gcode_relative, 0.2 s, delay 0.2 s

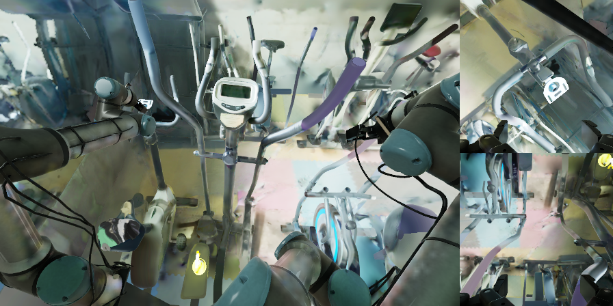R 373 -449 1435, 47 -1 -88, -1 100 -1, 87. L 749 417 1250, 69 9 -72, 41 77 49, 88. Camera -96 -59 1912, 64 2 -77, 4 -100 2

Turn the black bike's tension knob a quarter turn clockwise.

T2 G91 G1 X13.6 Y7.8 Z-44.7 A3.6 B-0.8 C-2.1 S87.6
